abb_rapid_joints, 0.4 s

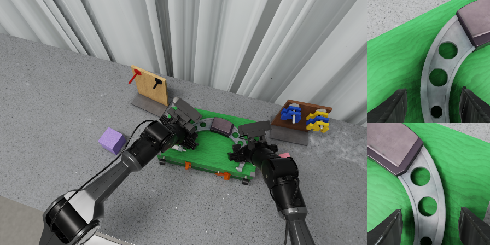R joints 20 112 -101 5 48 -5, 476 -94 96, 50 27 -82, 47 -88 0, 54. L joints -25 114 -101 -3 47 1, 474 94 103, 52 -27 -81, -45 -89 0, 53. Camera 156 12 807, 43 13 -89, 29 -96 0
T_ROB_R: MoveAbsJ [19.7,111.7,-100.9,5.0,47.7,-4.6], vmax, fine, tool0;
T_ROB_R: g_MoveTo 54.1;
T_ROB_L: MoveAbsJ [-25.3,113.8,-101.4,-3.2,46.9,1.1], vmax, fine, tool0;
T_ROB_L: g_MoveTo 52.9;

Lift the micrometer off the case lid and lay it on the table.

T_ROB_R: MoveAbsJ [20.3,112.2,-100.9,4.2,46.6,-4.5], vmax, fine, tool0;
T_ROB_R: g_MoveTo 54.6;
T_ROB_L: MoveAbsJ [-25.4,114.8,-101.4,-3.2,46.6,1.3], vmax, fine, tool0;
T_ROB_L: g_MoveTo 52.4;
